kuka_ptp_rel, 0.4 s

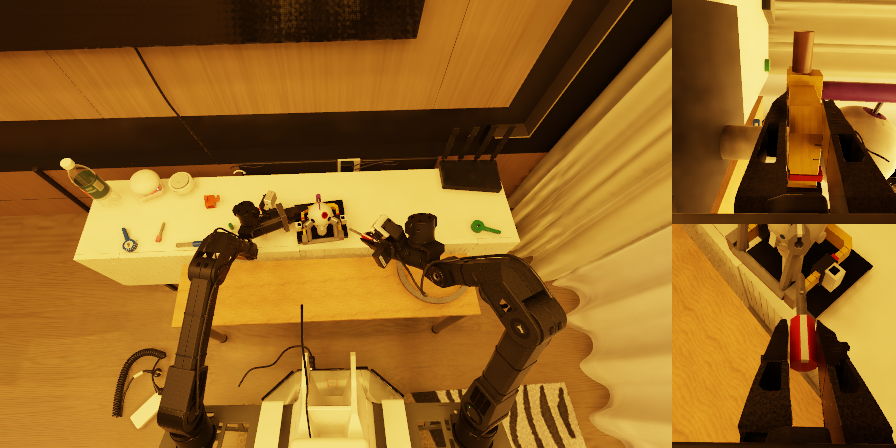R joints 26 87 -49 -25 16 -26, 392 -102 185, 53 66 -53, 79 -62 2, 15. L joints -12 136 -89 -65 -57 -78, 539 79 79, 38 -93 0, 0 0 100, 18. Camera 34 -14 982, 45 0 -89, -1 -100 0

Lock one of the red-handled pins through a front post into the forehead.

R: PTP_REL {A1 1.25, A2 2.81, A3 -2.17, A4 -0.68, A5 -1.20, A6 0.27}
R: GRIP(0.0)
L: PTP_REL {A1 0.00, A2 0.06, A3 -0.07, A4 -0.03, A5 -0.08, A6 -0.08}
L: GRIP(0.0)
